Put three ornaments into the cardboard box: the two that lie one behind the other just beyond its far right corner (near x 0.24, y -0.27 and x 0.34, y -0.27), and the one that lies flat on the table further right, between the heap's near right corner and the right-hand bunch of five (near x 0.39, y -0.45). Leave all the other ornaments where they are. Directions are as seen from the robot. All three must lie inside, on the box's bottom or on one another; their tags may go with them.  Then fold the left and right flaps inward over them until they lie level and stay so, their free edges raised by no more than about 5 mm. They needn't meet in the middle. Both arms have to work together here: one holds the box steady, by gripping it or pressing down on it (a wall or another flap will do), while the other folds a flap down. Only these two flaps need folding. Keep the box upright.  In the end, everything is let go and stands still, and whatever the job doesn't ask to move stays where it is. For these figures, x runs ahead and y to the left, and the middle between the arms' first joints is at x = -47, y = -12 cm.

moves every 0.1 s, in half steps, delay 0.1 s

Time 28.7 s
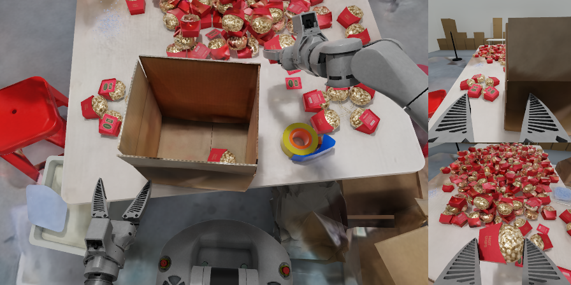C569 R543689395484573566597500524091e600626270 L435699299502536593600501497119e430648136

R506500500
R504498502
R504498502
hold
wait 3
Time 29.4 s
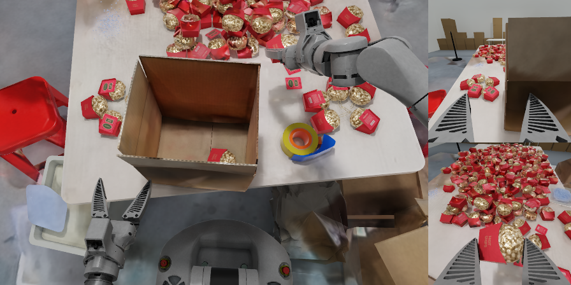C569 R544687394484573566597499524091e601625269 L435699299502536593600501497119e430648136

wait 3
R497456482500494502490
R494410462502488502490
R492382454506484502490
R491384452506484502490
R481392447504486504490e519472483
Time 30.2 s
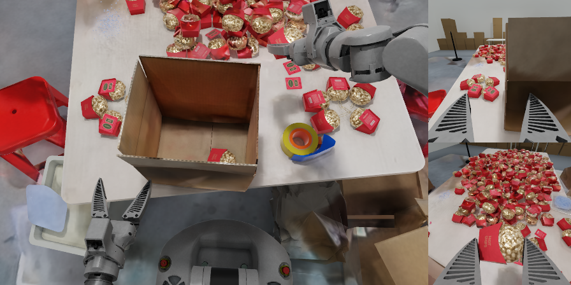C569 R543671387478572566594499533091e605619266 L435699299502536593600501497119e430648136

R469396440502484502490e513474487
R456428426498484500490
R444432425500486500490
R443452437500488498490
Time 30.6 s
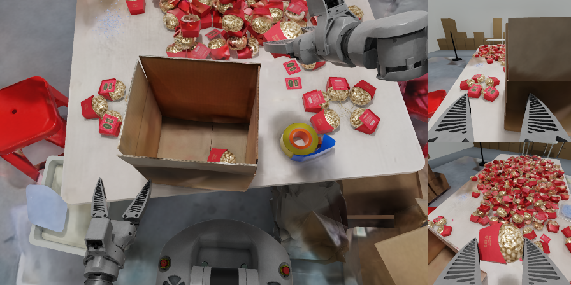C569 R535653373470572563590500543091e608613264 L435699299502536593600501497119e430648136

R447472447498490498490
R445484449498490498490
R462490464498494498490
R460498468496496498490
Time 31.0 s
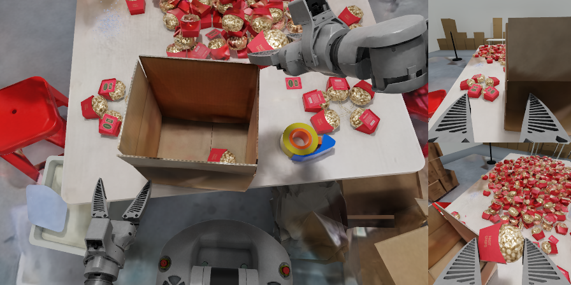C569 R525648362467573560587499549091e607609264 L435699299502536593600501497119e430648136

R448506461494494496490
R438508455494494496490
R454504470496496498490
R456510472494496498490
